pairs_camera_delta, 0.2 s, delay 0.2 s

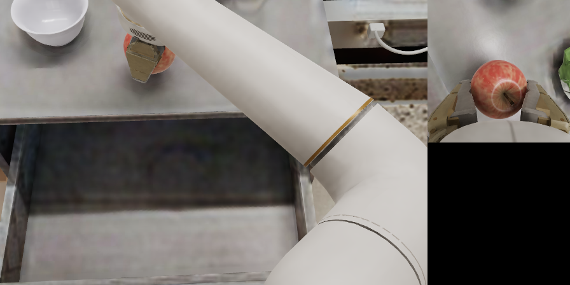R -99 -146 814, -15 21 97, 30 -92 24, 79. Camera 678, 0 -52 -85

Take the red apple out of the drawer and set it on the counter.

position x=-1 y=+0 z=+17 rotation rx=+0.1 ry=-0.1 rz=+0.1 grip=-41
